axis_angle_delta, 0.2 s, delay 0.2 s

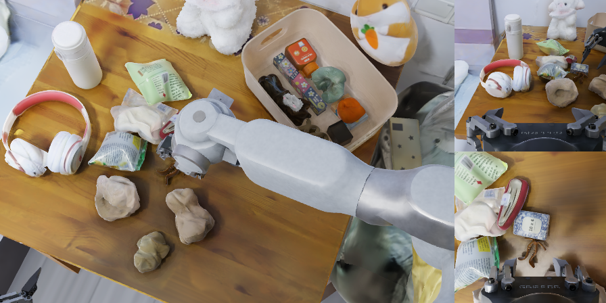R 519 98 74, 14 22 -97, -40 -88 -26, 55. L 302 347 188, 79 -20 -58, -24 -97 0, 102. Camera 148 -17 1156, 35 2 -94, 5 -100 0

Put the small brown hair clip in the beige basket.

right position: -0.6 0.3 0.6; rotation: 0.18 -0.90 -0.40 2.5; gripper: 5.5
left gripper: 10.2
